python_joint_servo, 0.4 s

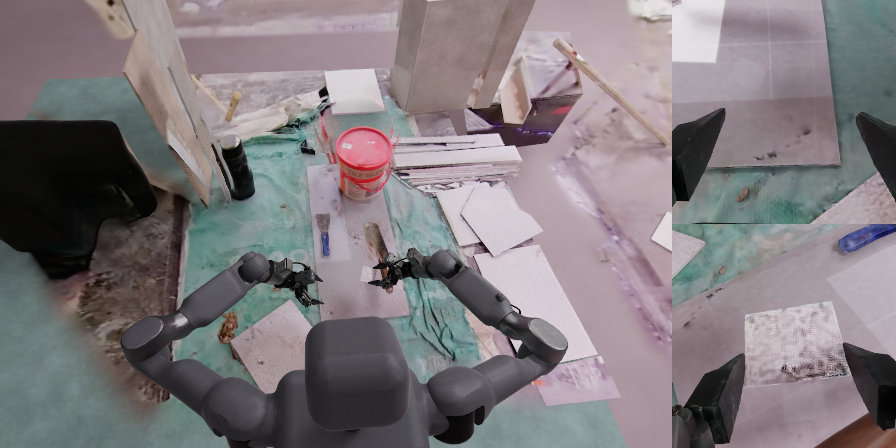R joints -15 29 -34 90 43 -20 -43, 507 -141 124, 23 70 -68, 94 -35 -5, 65. L joints -6 -38 55 -96 -41 17 48, 439 50 153, 0 -70 -71, -100 0 0, 83. Camera -102 40 1422, 55 -4 -84, -6 -100 1
right.servo_j([-0.256, 0.504, -0.586, 1.572, 0.756, -0.340, -0.752])
right.gripper.move(0.065)
left.servo_j([-0.108, -0.656, 0.959, -1.682, -0.717, 0.297, 0.840])
left.gripper.move(0.083)

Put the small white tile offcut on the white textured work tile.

right.servo_j([-0.054, 0.666, -0.809, 1.672, 0.639, -0.355, -0.828])
right.gripper.move(0.048)
left.gripper.move(0.084)
